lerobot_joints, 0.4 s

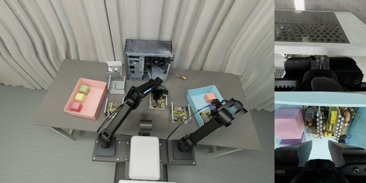R joints -54 118 70 -35 -18 -70, 264 -528 101, 32 10 -94, -30 95 0, 34. L joints -36 160 128 -46 18 52, 417 -121 30, -2 -36 -93, 100 -1 -2, 3. Camera -188 37 1146, 51 2 -86, 4 -100 0
{"right_j1.pos": -54.2, "right_j2.pos": 117.5, "right_j3.pos": 70.0, "right_j4.pos": -35.0, "right_j5.pos": -18.1, "right_j6.pos": -70.4, "right_grip.pos": 40, "left_j1.pos": -36.5, "left_j2.pos": 160.3, "left_j3.pos": 128.4, "left_j4.pos": -45.6, "left_j5.pos": 17.9, "left_j6.pos": 52.2, "left_grip.pos": 4}

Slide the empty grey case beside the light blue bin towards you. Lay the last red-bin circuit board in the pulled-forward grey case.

{"right_j1.pos": -54.2, "right_j2.pos": 117.5, "right_j3.pos": 70.0, "right_j4.pos": -35.0, "right_j5.pos": -18.1, "right_j6.pos": -70.4, "right_grip.pos": 41, "left_j1.pos": -36.5, "left_j2.pos": 160.1, "left_j3.pos": 127.8, "left_j4.pos": -45.4, "left_j5.pos": 17.3, "left_j6.pos": 52.4, "left_grip.pos": 38}
